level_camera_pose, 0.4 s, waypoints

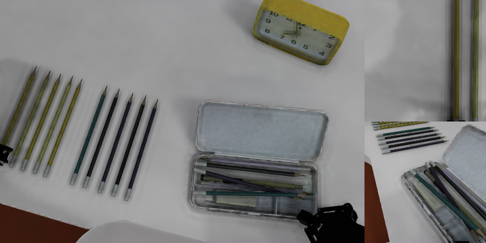R 189 727 95, -59 67 45, 60 0 80, 0. L -304 739 193, 0 100 0, 96 0 -26, 6. Camera 752, 0 94 33, 100 0 0
R547682274441567545560500580000 L424685298500600500596500474006

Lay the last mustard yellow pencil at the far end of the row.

R547682274441567545561500580000 L424685298499600500596501474021
